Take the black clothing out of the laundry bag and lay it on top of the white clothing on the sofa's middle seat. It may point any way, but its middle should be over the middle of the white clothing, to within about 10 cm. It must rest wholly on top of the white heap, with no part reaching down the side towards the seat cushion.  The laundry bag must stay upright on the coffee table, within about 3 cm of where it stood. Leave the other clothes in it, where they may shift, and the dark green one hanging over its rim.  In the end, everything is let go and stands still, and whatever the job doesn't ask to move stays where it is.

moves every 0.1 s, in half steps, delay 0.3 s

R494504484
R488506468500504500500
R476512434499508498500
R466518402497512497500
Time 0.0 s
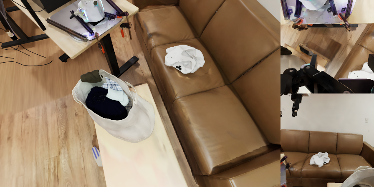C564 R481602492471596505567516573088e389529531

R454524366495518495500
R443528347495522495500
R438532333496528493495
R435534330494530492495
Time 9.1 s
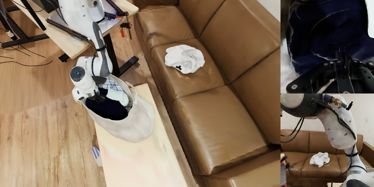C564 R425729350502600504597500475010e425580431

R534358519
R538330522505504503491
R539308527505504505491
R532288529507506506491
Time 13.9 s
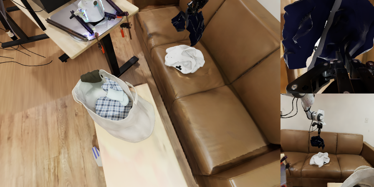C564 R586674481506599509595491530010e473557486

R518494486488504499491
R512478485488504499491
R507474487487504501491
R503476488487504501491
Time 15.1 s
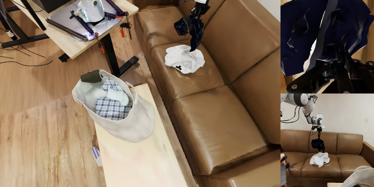C564 R592680480507600504596492528010e479565487

R493504502
R495502503
R495502503
hold
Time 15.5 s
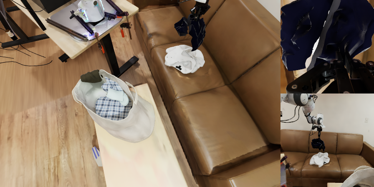C564 R591680480506600504596493528010e479565487

hold
hold
hold
hold
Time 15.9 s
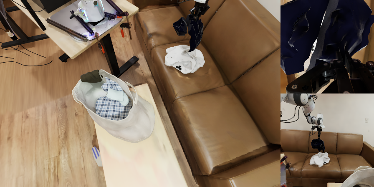C564 R590681480506600504596493528010e479565487

hold
hold
hold
hold
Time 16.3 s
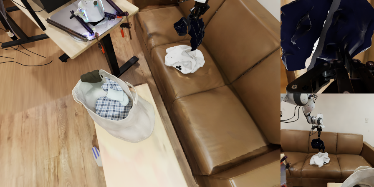C564 R590680480506600504596493528010e478564488

hold
hold
hold
hold
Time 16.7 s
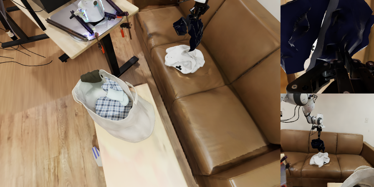C564 R590681480506600504596493528010e478564488

hold
hold
hold
hold
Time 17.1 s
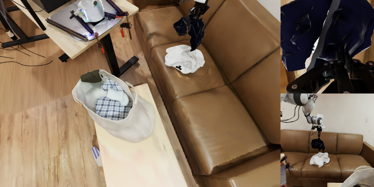C564 R590680480506600504596493528010e478564487

hold
hold
hold
hold
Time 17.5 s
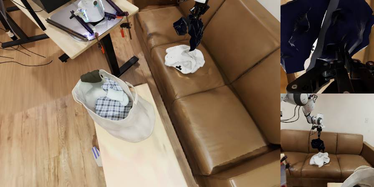C564 R590680480506600504596493528010e478564487

hold
hold
hold
hold
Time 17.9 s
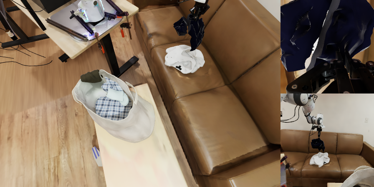C564 R590680480506600504596493528010e478564487

R502516501
R502532501
R502558501
R502580499
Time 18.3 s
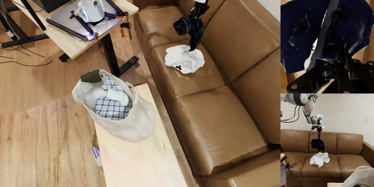C564 R590681480506600504596493528010e479565487

R505594497
R506600493
R506600491
R509598490
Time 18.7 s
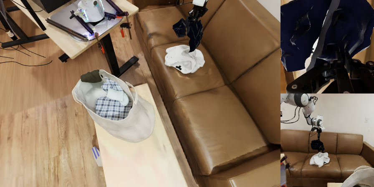C564 R589689482506600505596492528010e480568487

R511596490
R513596491
R512596493494500498491
R512596495494498500491
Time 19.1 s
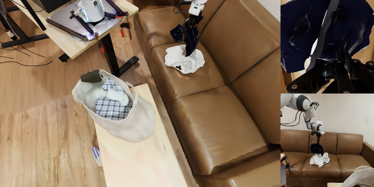C564 R587703482506600506596492527010e483575486

R511586497494498500491
R513574497494498500491
R516560496494498498491
R516552494494498498491
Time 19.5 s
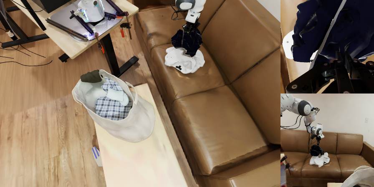C564 R586715482506600507596493527010e485582485

R514548493494498500491
R512548493494498500491
R514538493492498500491
R515528491492498500491
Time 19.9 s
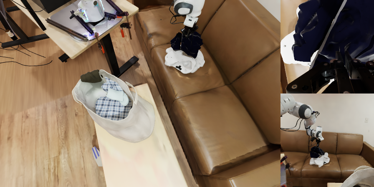C564 R585722482506600507596492527010e487587485

R515520491492498500491
R515514491494498500491
R515514491494498500491
R513516491494498500491
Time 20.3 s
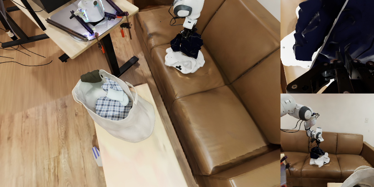C564 R586725483506600506596492527010e487590486

R510514492
R506512493
R502508492
R500502492
